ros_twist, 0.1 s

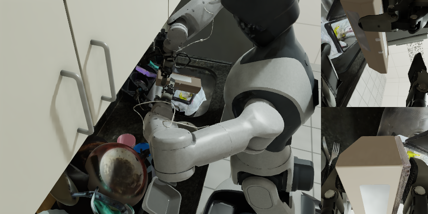R 419 -93 214, 22 8 -97, 32 -95 0, 78. L 370 -9 231, 24 -95 -19, -33 -26 91, 91. Camera 39 899 1034, 27 -68 -68, -93 -36 -1

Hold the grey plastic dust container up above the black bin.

right_twist: {linear: {x: 0.012, y: -0.012, z: 0.019}, angular: {x: -0.04, y: -0.10, z: 0.01}}
right_gripper: {position: 0.037}
left_twist: {linear: {x: -0.003, y: -0.141, z: -0.045}, angular: {x: -0.14, y: 0.27, z: 0.14}}
left_gripper: {position: 0.092}
